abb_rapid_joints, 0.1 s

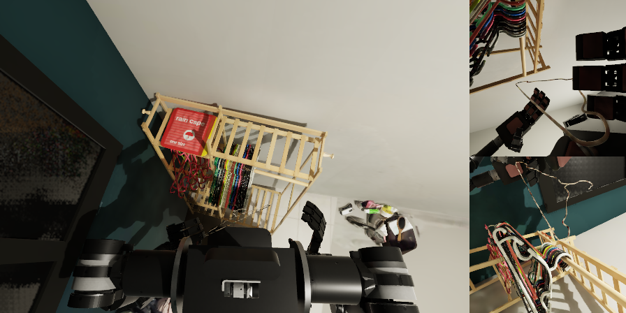R joints 82 -86 -88 -42 0 -121 69, 156 -245 220, -27 66 70, 95 7 30, 117, tips -37 84 168, 69 210 227, 66 239 203, 64 257 170. L joints 92 91 -47 -48 21 -124 -12, 121 179 262, -63 -74 25, -60 25 -76, 35, tips -22 -99 155, -25 -147 161, -40 -152 125, -39 -169 98. Camera 74 8 1368, 37 2 -93, 3 -100 -1
T_ROB_R: MoveAbsJ [81.9,-86.0,-88.2,-42.3,-0.1,-120.7,68.9], vmax, fine, tool0;
T_ROB_R: g_MoveTo 117.0;
T_ROB_R: Set_thumb [-37.2,84.0,167.6];
T_ROB_R: Set_index [69.1,210.5,226.9];
T_ROB_R: Set_middle [65.8,238.6,202.5];
T_ROB_R: Set_ring [64.1,257.2,169.7];
T_ROB_L: MoveAbsJ [91.7,91.1,-47.1,-48.4,21.1,-124.4,-11.8], vmax, fine, tool0;
T_ROB_L: g_MoveTo 34.9;
T_ROB_L: Set_thumb [-22.5,-99.0,155.2];
T_ROB_L: Set_index [-25.4,-146.9,161.5];
T_ROB_L: Set_middle [-39.8,-151.5,125.3];
T_ROB_L: Set_ring [-38.6,-169.3,98.4];

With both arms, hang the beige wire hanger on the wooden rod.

T_ROB_R: MoveAbsJ [85.2,-84.9,-88.8,-42.5,0.1,-123.8,71.3], vmax, fine, tool0;
T_ROB_R: Set_thumb [-37.0,84.1,167.8];
T_ROB_R: Set_index [68.8,210.4,226.9];
T_ROB_R: Set_middle [65.0,238.4,202.4];
T_ROB_R: Set_ring [64.3,257.2,169.7];
T_ROB_L: MoveAbsJ [86.5,92.2,-45.0,-45.8,18.1,-125.1,-18.3], vmax, fine, tool0;
T_ROB_L: g_MoveTo 34.5;
T_ROB_L: Set_thumb [-22.8,-98.7,155.7];
T_ROB_L: Set_index [-25.3,-147.1,161.6];
T_ROB_L: Set_middle [-39.8,-151.8,125.5];
T_ROB_L: Set_ring [-38.6,-169.6,98.6];
